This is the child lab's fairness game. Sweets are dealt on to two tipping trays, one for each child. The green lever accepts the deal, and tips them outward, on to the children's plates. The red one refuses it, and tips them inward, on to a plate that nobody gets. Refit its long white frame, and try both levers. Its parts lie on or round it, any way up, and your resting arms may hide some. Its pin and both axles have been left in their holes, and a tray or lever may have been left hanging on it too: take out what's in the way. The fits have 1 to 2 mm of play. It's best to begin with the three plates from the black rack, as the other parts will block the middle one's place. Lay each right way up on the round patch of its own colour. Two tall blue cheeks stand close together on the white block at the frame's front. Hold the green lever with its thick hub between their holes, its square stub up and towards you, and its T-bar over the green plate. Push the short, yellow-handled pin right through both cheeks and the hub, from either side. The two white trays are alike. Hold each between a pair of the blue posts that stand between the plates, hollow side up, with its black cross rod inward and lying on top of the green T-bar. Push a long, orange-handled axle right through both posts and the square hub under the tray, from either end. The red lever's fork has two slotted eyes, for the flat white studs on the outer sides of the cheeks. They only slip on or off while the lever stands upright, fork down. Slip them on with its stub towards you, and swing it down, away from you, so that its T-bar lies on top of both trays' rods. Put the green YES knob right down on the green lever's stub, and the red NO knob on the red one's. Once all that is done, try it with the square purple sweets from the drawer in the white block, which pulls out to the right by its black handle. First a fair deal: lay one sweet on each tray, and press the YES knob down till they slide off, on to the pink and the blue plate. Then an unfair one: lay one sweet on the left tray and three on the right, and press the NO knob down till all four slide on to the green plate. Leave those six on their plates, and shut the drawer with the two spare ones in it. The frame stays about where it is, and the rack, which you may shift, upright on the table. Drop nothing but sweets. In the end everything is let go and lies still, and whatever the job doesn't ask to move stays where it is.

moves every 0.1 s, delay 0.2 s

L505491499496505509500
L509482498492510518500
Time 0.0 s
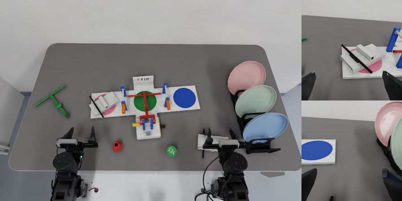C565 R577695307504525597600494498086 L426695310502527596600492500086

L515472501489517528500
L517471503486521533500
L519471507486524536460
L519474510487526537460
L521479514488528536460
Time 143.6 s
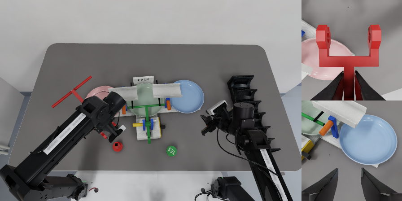C565 R556679318461570559583499556030 L455680311473591532424500435012

L559485517531527518490
L563483517534527514490
L566482517536527512490
L561481515534522507490
L555481514531518504490
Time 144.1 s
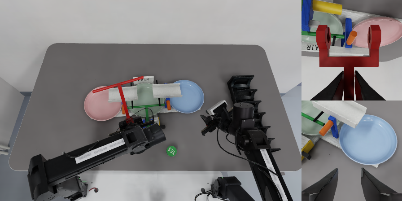C565 R556679318461570559583499556030 L484676315480559578403499476012

L532493511520510501490
L514504507511503500490
L502504505506499501490
L500499504504498500490
L499494504504497500490
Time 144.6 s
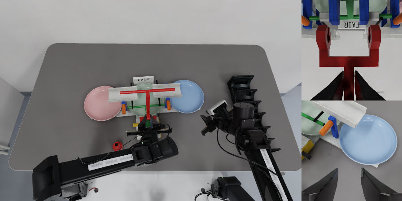C565 R556679318461570559583499556030 L498677317495539592400500494012

L498494504504497500490
L498495503504498500490
L498495503504498500490
L499495503503498500490
L499496502
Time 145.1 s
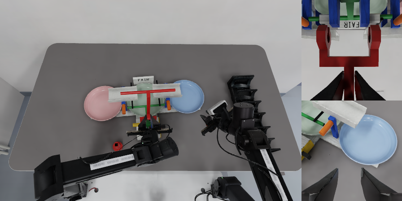C565 R556679318461570559583499556030 L498677318494537593400500493012

hold
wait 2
L499502500
L499504500501500499490
L500507500
L501508501
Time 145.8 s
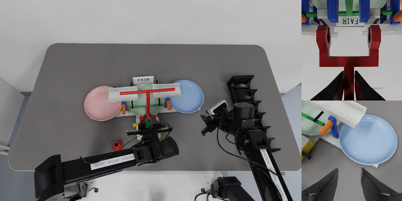C565 R556679318461570559583499556030 L498677318492535593400500492012

L501510501
L501513500
L501512500
L501512500
L501507500
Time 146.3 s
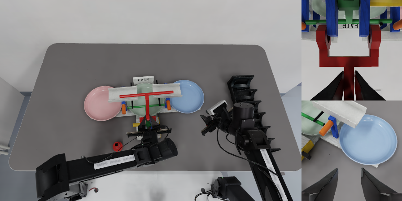C565 R556679318461570559583499556030 L498682318493535593400501492012

L501503500
hold
hold
L501501503493501500506
L500502506485501499500
L499504508478501498500
